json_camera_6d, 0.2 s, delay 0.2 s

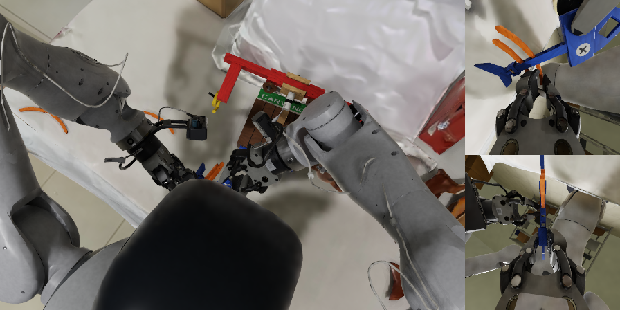R -15 54 1008, -75 40 53, 62 71 34, 16. L -89 76 1063, 60 71 36, 6 41 -91, 5. Camera 1221, 0 -23 -97
{"right": {"position": [-0.015, 0.054, 1.008], "rotation": [0.239, -0.586, 0.774, 0.617, 0.707, 0.345], "gripper": 0.016}, "left": {"position": [-0.089, 0.076, 1.063], "rotation": [0.798, -0.567, -0.205, 0.060, 0.412, -0.909], "gripper": 0.005}}

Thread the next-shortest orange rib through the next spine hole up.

{"right": {"position": [-0.015, 0.054, 1.008], "rotation": [0.238, -0.585, 0.775, 0.618, 0.707, 0.345], "gripper": 0.000}, "left": {"position": [-0.089, 0.075, 1.065], "rotation": [0.799, -0.566, -0.205, 0.058, 0.412, -0.909], "gripper": 0.000}}
